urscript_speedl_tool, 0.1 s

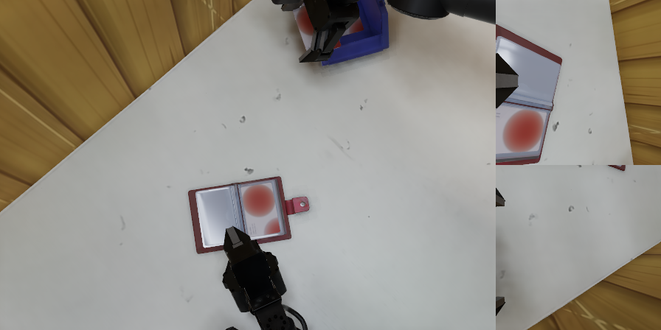R 78 876 393, -42 90 -13, -28 1 96, 84. L -22 948 75, -33 62 71, 91 0 42, 0. Camera 983, 0 98 20, 100 0 0

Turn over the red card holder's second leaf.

speedl(in_tool([-0.111, 0.087, -0.064, 0.00, 0.00, 0.00]), a=5) # right
rq_move(83) # right
speedl(in_tool([-0.025, -0.002, 0.022, 0.00, 0.00, 0.00]), a=5) # left
rq_move(255) # left
